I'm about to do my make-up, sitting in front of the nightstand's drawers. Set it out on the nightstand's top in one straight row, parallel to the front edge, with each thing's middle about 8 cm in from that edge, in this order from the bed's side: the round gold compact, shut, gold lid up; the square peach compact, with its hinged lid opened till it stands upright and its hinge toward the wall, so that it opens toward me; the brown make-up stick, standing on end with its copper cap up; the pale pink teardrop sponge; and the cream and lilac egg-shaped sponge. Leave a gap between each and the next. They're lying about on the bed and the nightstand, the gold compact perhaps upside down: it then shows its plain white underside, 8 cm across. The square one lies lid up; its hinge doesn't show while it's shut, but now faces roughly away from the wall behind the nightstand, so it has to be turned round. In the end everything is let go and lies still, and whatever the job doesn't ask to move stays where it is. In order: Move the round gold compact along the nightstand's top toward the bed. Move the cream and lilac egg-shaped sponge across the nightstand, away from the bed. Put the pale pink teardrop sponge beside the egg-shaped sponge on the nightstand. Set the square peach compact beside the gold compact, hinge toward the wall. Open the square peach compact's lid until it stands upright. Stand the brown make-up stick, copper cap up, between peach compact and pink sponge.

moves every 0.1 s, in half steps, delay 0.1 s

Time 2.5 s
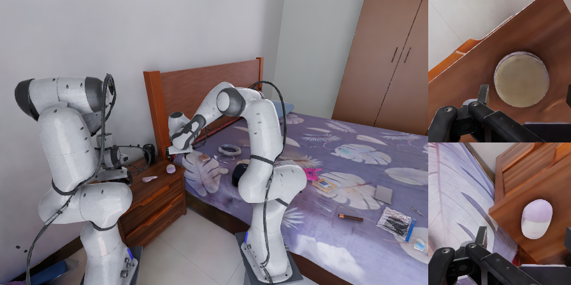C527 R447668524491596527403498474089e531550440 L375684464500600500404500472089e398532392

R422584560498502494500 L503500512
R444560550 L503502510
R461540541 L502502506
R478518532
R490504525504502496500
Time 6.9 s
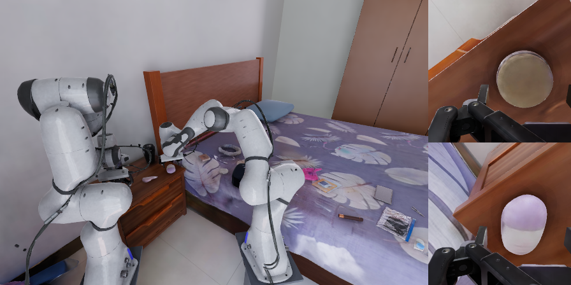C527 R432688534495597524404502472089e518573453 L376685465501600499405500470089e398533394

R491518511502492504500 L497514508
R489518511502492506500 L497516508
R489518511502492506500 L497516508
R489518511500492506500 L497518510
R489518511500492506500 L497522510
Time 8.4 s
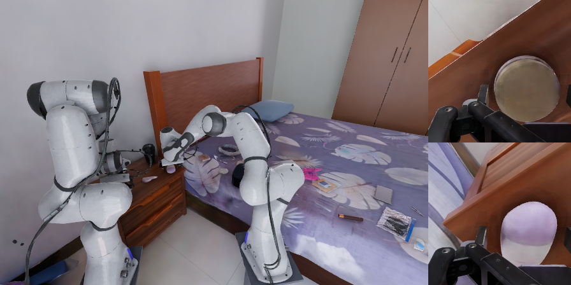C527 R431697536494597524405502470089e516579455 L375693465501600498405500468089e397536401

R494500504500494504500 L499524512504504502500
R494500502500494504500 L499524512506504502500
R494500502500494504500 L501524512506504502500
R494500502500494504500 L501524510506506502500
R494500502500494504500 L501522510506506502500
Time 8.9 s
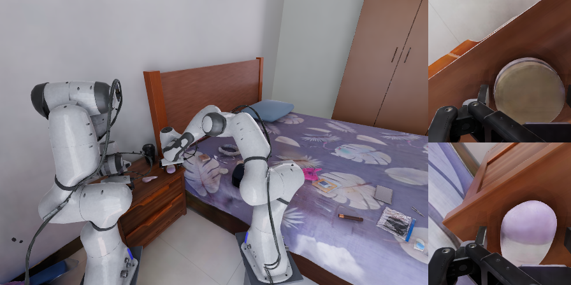C527 R431697537494597524405502470089e516579455 L375696465501600498405500468089e397537404

R494500502500494504500 L499520510506506502500
R494500502500494504500 L499520510504506500500
R496500502 L499520510504506500500
L497520510506506500500
L497520508506504502500
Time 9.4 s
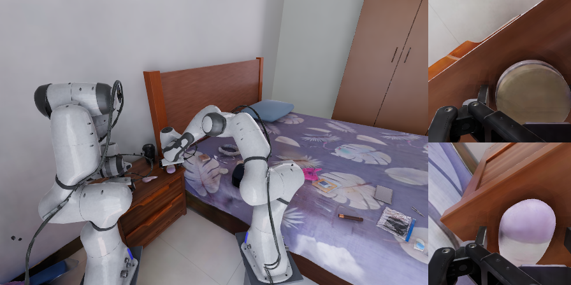C527 R431697537493597525405502468089e516580455 L375698465501600497405500468089e396539407

L497520508506504502500
L497520508506504502500
L497520508504504502500
R500500496 L497520508504504500500
R500500494 L496524506504504500500
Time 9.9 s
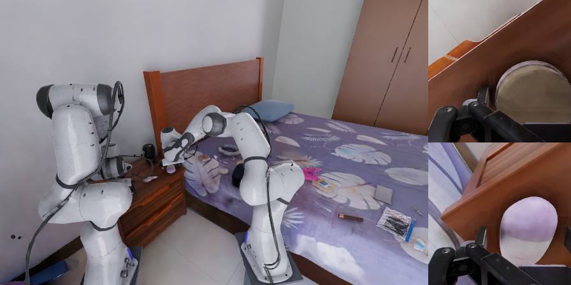C527 R431696538492597525406501467089e516580455 L375700465500600498405500468089e396540408

R500500500500500500500 L500500500500500500500
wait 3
R502498500 L500494500
R504498498 L500490500
R504498498 L500488500
R504498498 L500488500
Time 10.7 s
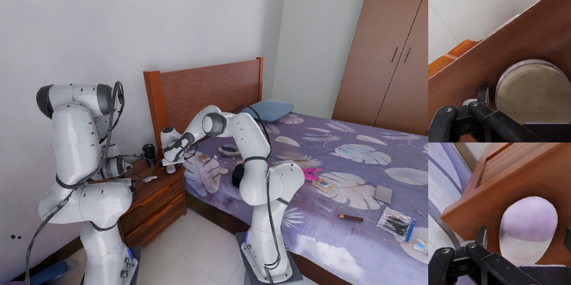C527 R431696538492597525406501467088e516580455 L375700465501600498405500468089e396540408

R506498498 L500488498
R506498498 L500490498
R506498496 L502490498
R504498496 L502490498
R504498496498500500460 L502490498500500500460
R504498496498500500460 L500490498500500500460
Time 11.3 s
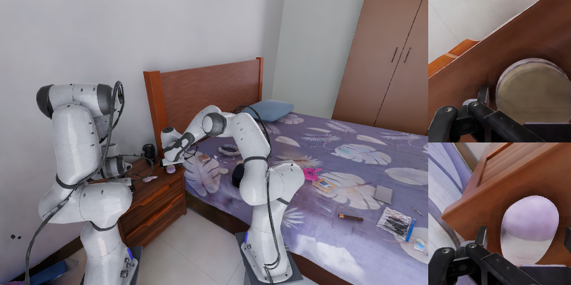C527 R431696538492597525406501467087e516580455 L375699466501600498405500468088e396540408

R504498496498500500460 L500490498500500500460
R504498494498502500460 L502490494500500500460
R502498494498502500460 L502492494500502500460
R502498494500500500460 L502492496500502500460
R502498494500500500460 L502492496
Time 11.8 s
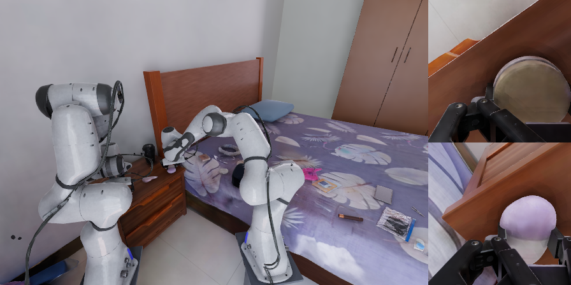C527 R431696538492597525405500468050e517580456 L375699466501600498405500468076e396539408

R502498494500500500460 L502492496
R502498494500500500460 L502492496
R502498494 L502492496
R504498494 L502492496
R504498494 L500492496
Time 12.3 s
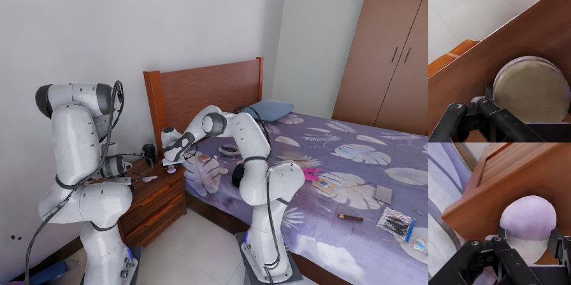C527 R431696538491597525405500467050e517580456 L375698466501600497405500468076e396539407

R504496494 L500494496
R504492496 L500490496
R504486496 L500486494
R499472490 L491476487502506502490
R497458484500498498490 L484466479502510502490
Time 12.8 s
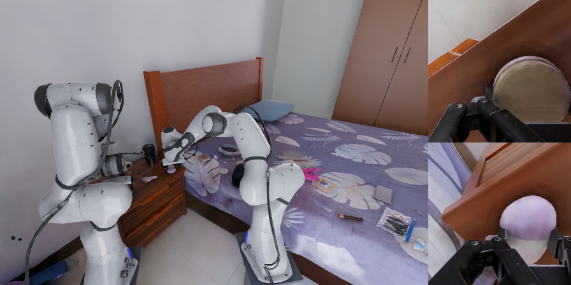C527 R431696538491596525405500467050e517579455 L375697466501600498405500468076e397538405

R483442465498494498490 L465452456502524500490
R474432450498490498490 L447442440502536500490
R458430423498484496490 L419434414502554500490
R449432405498480494490 L400430393502566500490
R435446380497476492490 L384432372504578500490
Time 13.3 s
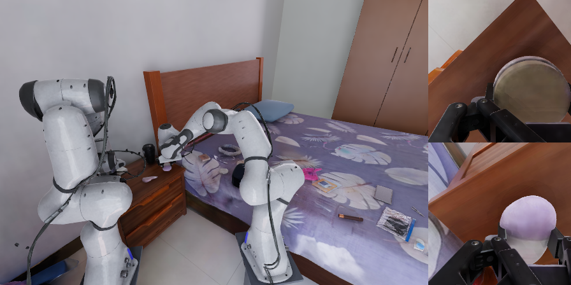C527 R423688532487596525408497461050e516575453 L367689458500600497401500486076e396534395

R426460367497474490490 L378434363504586500490
R420474360497474490490 L382438364504586500490
R418484360497472490490 L390442372504584500490
R418488364499472492490 L410452394504572500490
R416488368499472492490 L425460413504564500490
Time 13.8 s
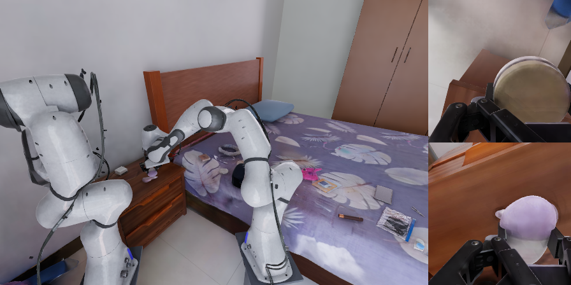C527 R405683507483596521416497446050e510570445 L343678435500600498407501535076e395529375

R416488370501472492490 L450474442504548500490
R414490372501472492490 L465482458502536500490
R411494378504472494490 L480492477500522502490
R407498382504472494490 L489498487500514502490
R410512398504474496490 L493500492500510502490
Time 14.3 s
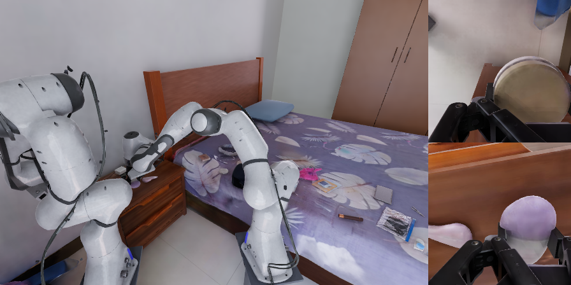C527 R387682479480597517428497430050e502570437 L334673425501600500417501556076e396529365

R413524412504476496490 L493502492500508502490
R427540435504482496490 L493502492500506502490
R438550454506484496490 L493500492
R456556479506490496490 L493500492
R468558496506494496490 L493500492
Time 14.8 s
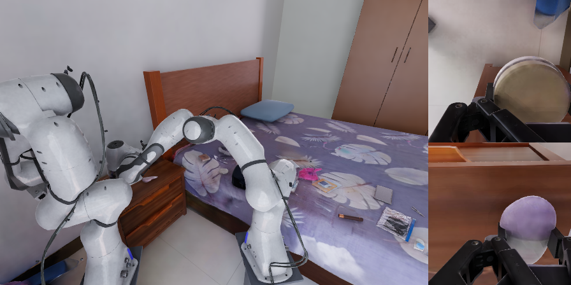C527 R374686460478597513438497421050e494575432 L334673425501600500418501558076e396529365

R479550512506496498490 L491500493
R483540519508498497490 L491500493
R486526521508498499490 L494500494
R483516519508500499490 L494500494
R483508515508500499490 L494500494
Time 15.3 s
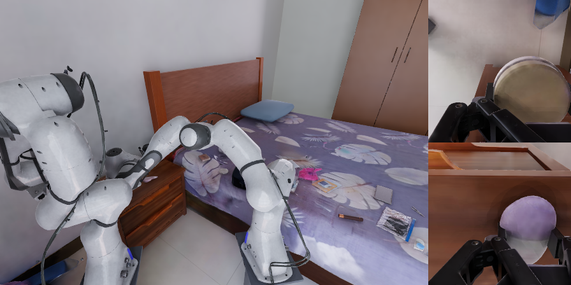C527 R373695458480597512440498420050e491582432 L334673425501600500419501558076e396529365

R483504515508500501490 L494500494
R485502513506500500490 L494500494
R487500515506500500490 L494500494
R487500515506500500490 L496500496
R489502513506500500490
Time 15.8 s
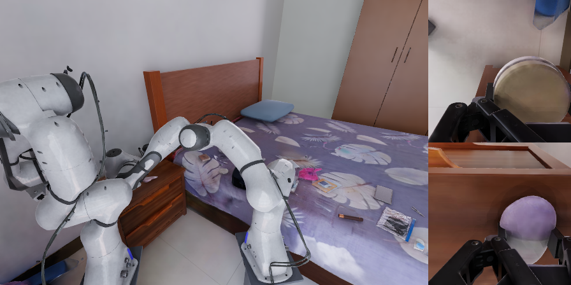C527 R372696458480597513440498420050e490583431 L334673424501600500419500559076e396529365

R489502513506500500490
R489502513506500500490
R489502513506500500490
R489502513506500500490
R491502511
R495502508
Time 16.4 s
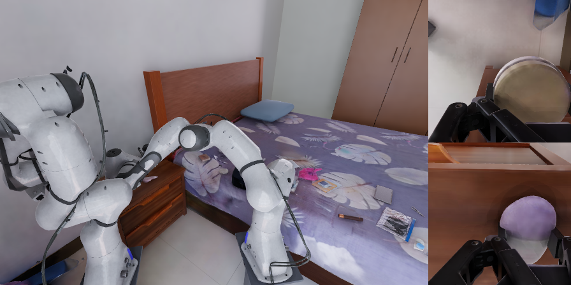C527 R371696459479597514441499419050e490584431 L334673424500600500419500559076e396529365

R498502504
hold
hold
R504500500
R506500500
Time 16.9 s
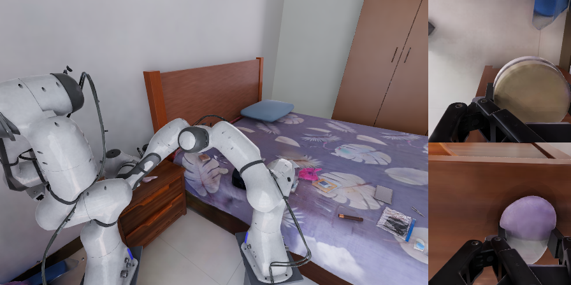C527 R370696460479597515441500419050e489585431 L334673424500600500420500559076e396529365

R504498500
R504498500
R504500500
R506500500
R506500500
R506500500
R504500500
R504500498
R504498498500502498525
R504498498500502500525
R504498500500502500525
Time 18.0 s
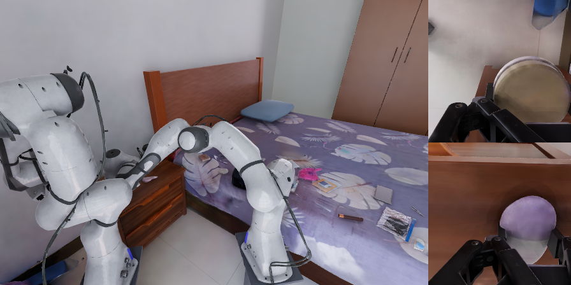C527 R370696460479597515441500419053e489585431 L334673424500600500420500559076e396529365

R504498500500502500519
R504498500500500500510
R504498498
R504498498
R504498498
R504498498
R504498498
R504498498
R504498498
R504494498
R504488498
R506470500500502500500
R510454503498504500500
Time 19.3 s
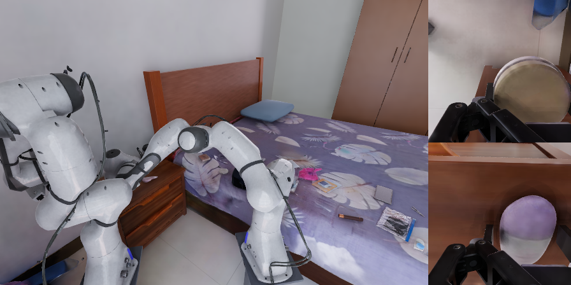C527 R370696460479597515441500419075e490585431 L334673424500600500420500559076e396529365

R523428512496512500500 L505502508
R540408521494520498500 L511502513
R567400537488530497500 L527502534
R590396548484538497500 L542502551500500500490
R615410564482548497500 L564502580500502500490
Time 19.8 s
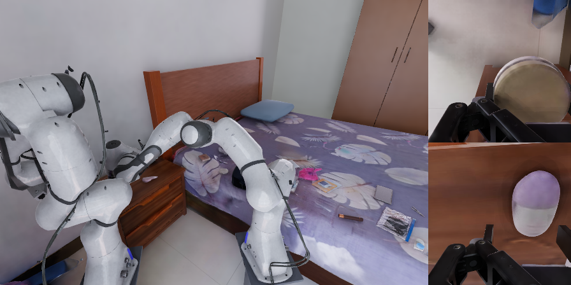C527 R371686465479596517435499424075e492579431 L334673425500600500420500560076e396529365

R636424574480556497500 L582502600
R650450583478560498500 L599504621500502498490
R659468589478562500500 L606504633
R663482592480564499500 L607504643500500498490
R661490594480564499500 L605504647498500498490
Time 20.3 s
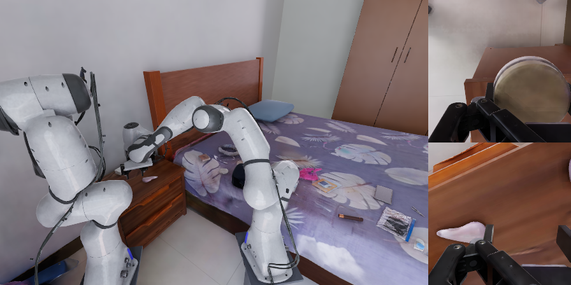C527 R394673486484598514411492455075e506565436 L352673444499600501423499564076e398529371

R655492593482564501514 L605506647498502498490
R649490593482564501514 L605506647
R645490594484564503511 L607508647496500496490
R641490594484566503500 L607508647496500496490
R641490594484566501500 L609506646494502496490
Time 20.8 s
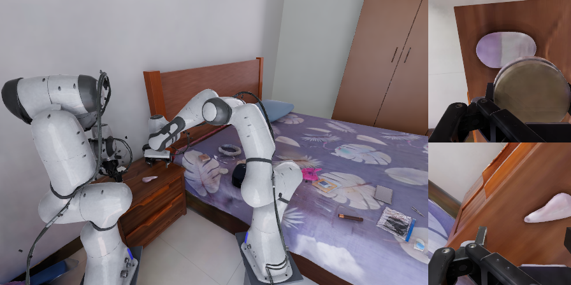C527 R422673510490599510401490496089e517559441 L373673470499600503426497567076e400530385

R639492594484566501500 L611506646494502496490
R637492594484564499500 L611506646494500496490
R635490594484564499500 L611506646494500496490
R630490599486566499500 L611508646492500497490
R624490601486566501500 L611510646492500497490
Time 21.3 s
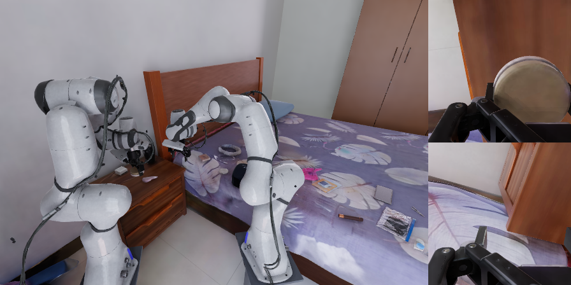C527 R451673532495600508408493538089e524558445 L394673496499600503429497570076e403536401

R618498604486566501500 L607522645492500499490
R612510606486566501500 L603536641494500498490
R600528603488562501500 L592554628494500498490
R587540598490558503500 L581568616492500501490
R564548580490550503500 L561578596492500501490
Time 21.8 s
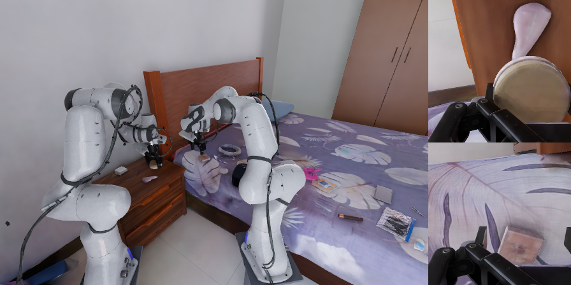C527 R476671550500600505428497570089e529561450 L412676517500600503430498572076e407545417

R547550567490542503500 L548584581494500502490
R523544546492530505500 L532578560494500502490
R506538534492522505500 L521570545
R493526519494514506500 L510550533
R487514509494508506500 L504536526
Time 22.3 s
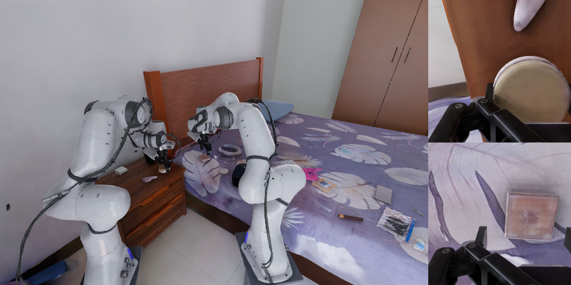C527 R489679563503600502449500586089e530570457 L422693529501600500432501573076e411560432

R486508503494504506500 L502520522
R488504501494504506500 L501510520
R488504499494504506500 L501502518
R488506499494502506500 L501498516
R490506497494502506500 L501496516
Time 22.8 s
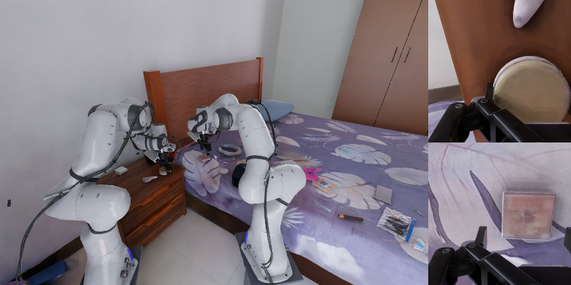C527 R489679564503600502450500587089e530572458 L422698530501600499432502573076e411564435

R490508497494502506500 L501496516
R490508497494502506500 L501496514502498504514
R490508497494502506500 L501496514502498504513
R490506497494502506500 L501498514502498504513
R490506497494502506500 L501498512500498504507
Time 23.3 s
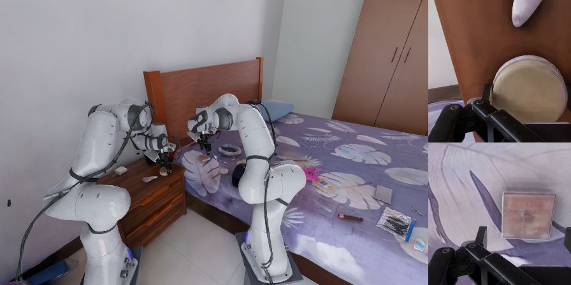C527 R489679564503600502450500587089e530572458 L422697530501600499432501573082e411564435

R492506499496500504500 L501498512
R492506501 L501498512
R492504501 L501498512
R492504501 L501498512
R494504500 L501498510
R494504498 L501498508
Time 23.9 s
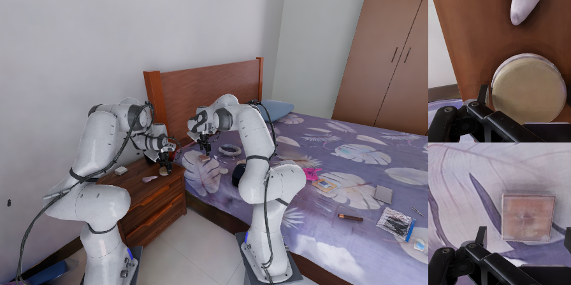C527 R488680563502600501451500587089e530572458 L422697531501600500431501573089e411564435

R494504498 L500500504
R494504498 L498494502
R494504498 L496490500
R494504498 L496476498
R494504500 L494464496
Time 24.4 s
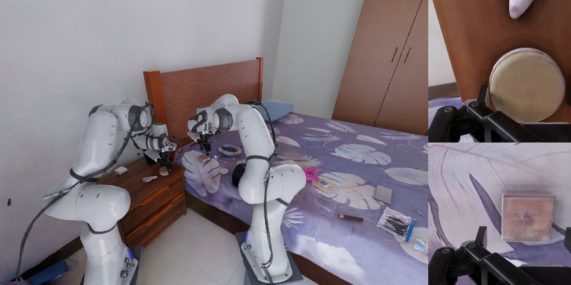C527 R488680563502600501451500587089e530573458 L423697533501600501431500572089e411564435

R496502500 L483452481498508502500
L471440466496514502500
L447438438496528502500
L425440411496538500500
L408452388494548500484
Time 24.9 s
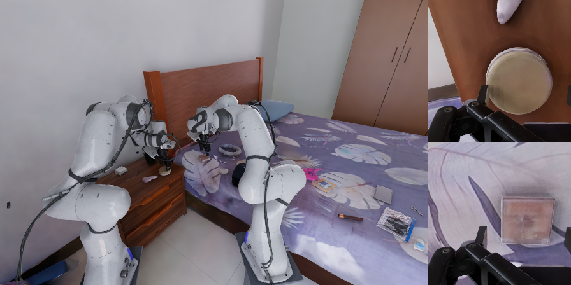C527 R487680563501600500452500588089e529573459 L419691532500600502436498577089e410561433

L403462375496556498484
L411474378498554498485
L423482383500552498500
L447484406502540498500
L467486426502532500500
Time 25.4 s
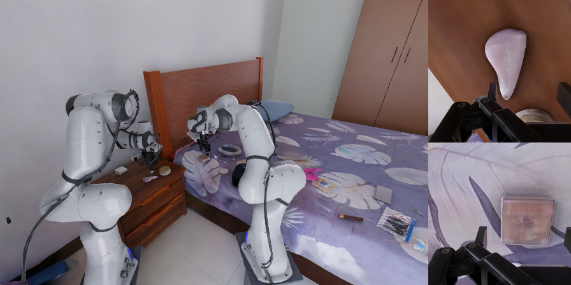C527 R487680563501600500451500587089e529573459 L402688516500600499461501592072e402551424

L484484449502522500500
L495486464502514500500
L500486476502510498500
L501488480502508498500
L499488482502506500500
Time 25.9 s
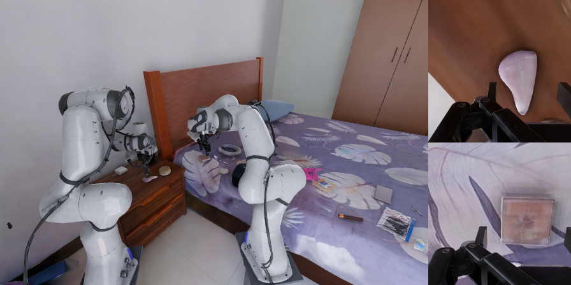C527 R487680563501600500451500587089e529573459 L399688510500600499470501595072e400548420

L497488482
L497488482
L497488482
L497488482
L497488482
L497490486
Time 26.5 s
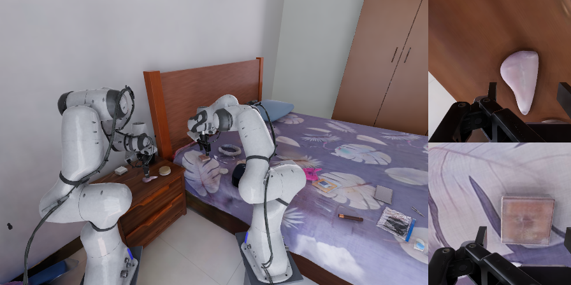C527 R487680563501600500451500587089e530573459 L399687510499600500471500596072e400547420

L499494492
hold
hold
hold
hold
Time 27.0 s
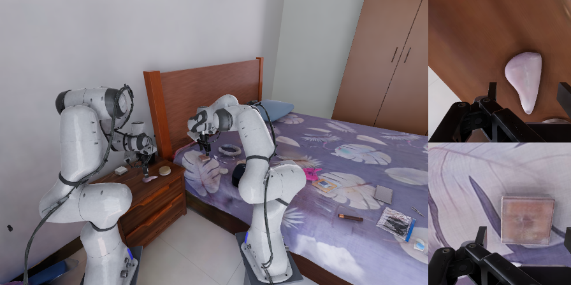C527 R487680563501600500451500587089e530573459 L399686508499600500472500596072e400546418

hold
R500506502 L498506502500500498490
R500512504 L498510502500500498490
R500518506 L498514502500500498492
R501520508 L500516502
R499516510 L500516504
R499516512 L502520504
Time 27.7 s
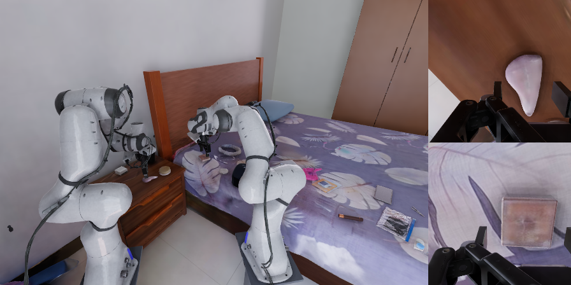C527 R488682563501600499451501587089e529575459 L398686507500600500472500596062e400546418

R499516512 L500522506
R499518512500502502500 L500524506
R499520512 L501526508
R501516512 L501524508
R501516508 L501526508
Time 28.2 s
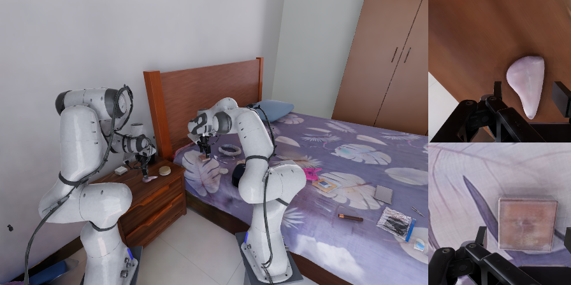C527 R488685565500600499451501587089e529577461 L398688507500600500472500596062e399546418

R498516506 L501528508
R498518506 L499530508
R496520506 L499530508
R496522506 L499532508
R497518508 L499528510
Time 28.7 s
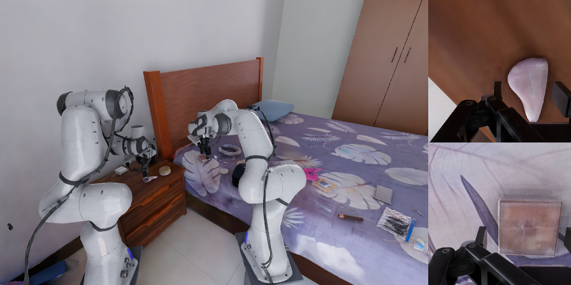C527 R488688565501600498451502587089e529580462 L398691507500600500472500596062e399547420

R497518508 L499528510
R497518510 L499528510
R497516510 L497528510
R495516510 L497526512
R495514512506500502500 L497526512
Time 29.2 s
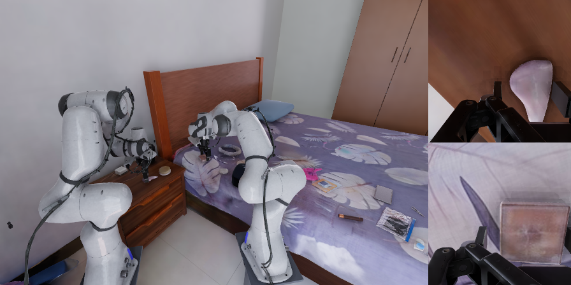C527 R488691564501600497451503587089e529581462 L398694507501600500472500596062e399549421

R495514512506500502500 L497524512
R495514512506500502500 L497524512
R495518510506500502500 L495524512
R497520510 L495524514
R497524510 L495524514
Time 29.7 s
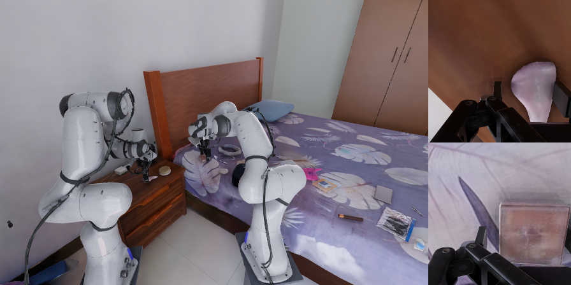C527 R488692564501600497451503587089e529582462 L398696506501600500472500596062e399550422

R497526508 L495524514
R497530508 L495524514
R500500500500500500500 L500500500
L500500500
hold
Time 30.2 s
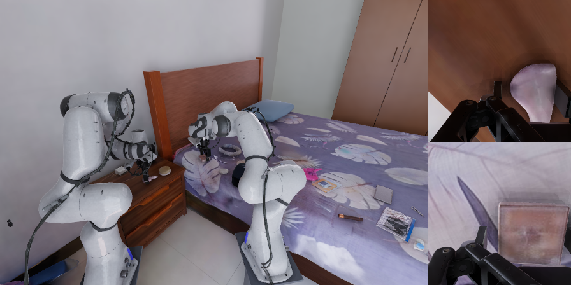C527 R488692565500600498451502587089e529582462 L399697506501600500472500596062e399550423

hold
L498502504
L497504510
L497506510
L497508510
L497512510
L497514510
L497516510
L497520510
L497522510
L497524510
L497524512
L497526512
L497528512
L497530512
L497530512
L497530512
L500500500500500500500
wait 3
R500494500 L500498500
R498486500 L500496500
R500486500 L500494500
R500486500 L500494500
R502488500 L500496500
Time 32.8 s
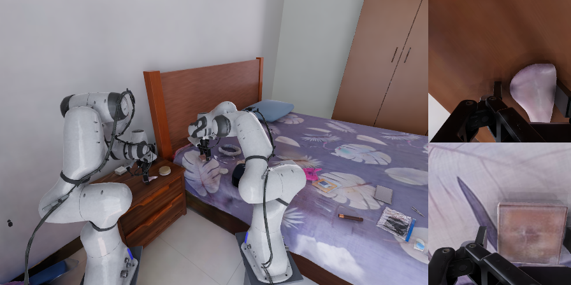C527 R488691565501600498451502587089e529582462 L399697506501600500473500596062e399550423

R502488498
R502490498
R502490498
R502490498500500500460 L500498498500500500483
R502490498500500500460 L500498498500500500483
R502490498500500500460 L500498498500500500486
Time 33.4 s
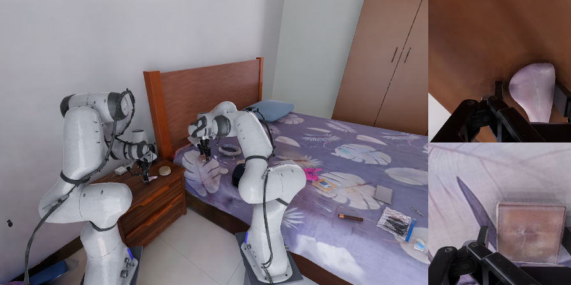C527 R488691565501600498451502587081e529582462 L398697506501600501473500596055e399550423

R504492496500500500460
R505496492498500500460
R506496494500500500460
R506496494500500500460
R506496494
